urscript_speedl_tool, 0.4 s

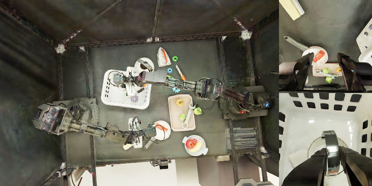R -100 1039 146, -59 80 -3, -2 2 100, 11. L 6 1043 -99, 34 93 11, -19 -4 98, 52. Camera 1172, 0 100 9, 100 0 0

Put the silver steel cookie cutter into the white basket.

speedl(in_tool([-0.048, -0.003, 0.115, -0.01, 0.00, 0.01]), a=5) # right
rq_move(255) # right
speedl(in_tool([0.000, 0.000, 0.000, 0.00, 0.00, 0.00]), a=5) # left
rq_move(0) # left
